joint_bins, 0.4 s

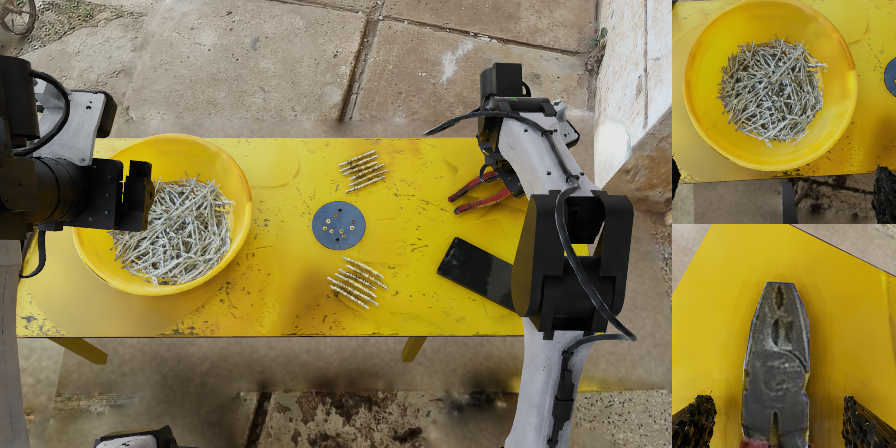R joints 4 135 107 -48 27 59, 509 -272 19, 24 -44 -87, -86 -51 2, 63. L joints 12 77 100 -85 7 11, 272 269 306, 48 -2 -88, -2 -100 1, 94. Camera 1 1 854, 42 3 -91, 8 -100 0

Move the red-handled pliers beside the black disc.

128 128 128 128 128 128 169 128 128 128 128 128 128 255
